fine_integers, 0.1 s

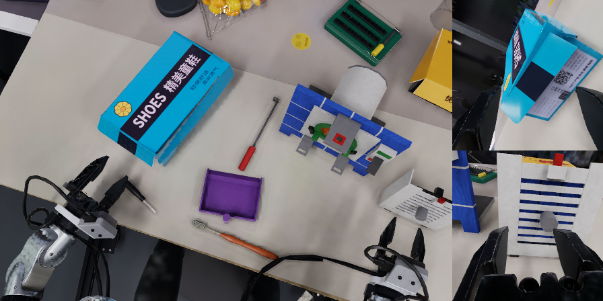R 322 -265 82, 100 -3 -9, -2 -99 11, 42. L 213 269 88, 97 -23 -11, -20 -43 -88, 64. Camera 140 12 807, 25 11 -96, 39 -92 0
32196,-26546,8172,22439,916,20526,4176,21284,26940,8795,-15762,12236,-16276,6366

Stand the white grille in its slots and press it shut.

31923,-27245,8205,22946,548,20453,4190,21274,26944,8777,-15776,12240,-16268,6458
